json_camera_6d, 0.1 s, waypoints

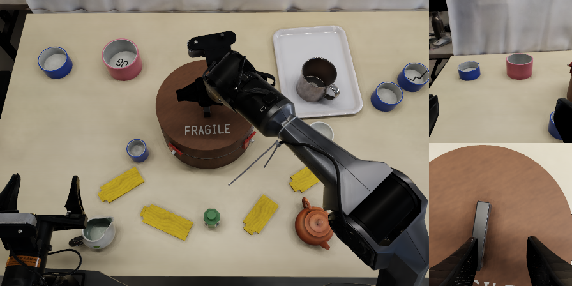R 9 -106 755, -6 -6 100, 98 -19 5, 42. L -304 72 681, -2 -85 52, 100 2 8, 100. Camera 849, -1 -37 -93
{"right": {"position": [0.009, -0.106, 0.755], "rotation": [-0.185, -0.980, -0.067, 0.981, -0.189, 0.052], "gripper": 0.042}, "left": {"position": [-0.304, 0.072, 0.681], "rotation": [0.080, -0.523, -0.849, 0.997, 0.024, 0.079], "gripper": 0.100}}

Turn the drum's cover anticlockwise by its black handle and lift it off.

{"right": {"position": [-0.011, -0.093, 0.737], "rotation": [-0.064, -0.990, -0.122, 0.998, -0.066, 0.013], "gripper": 0.042}, "left": {"position": [-0.304, 0.072, 0.681], "rotation": [0.080, -0.523, -0.849, 0.997, 0.024, 0.079], "gripper": 0.100}}
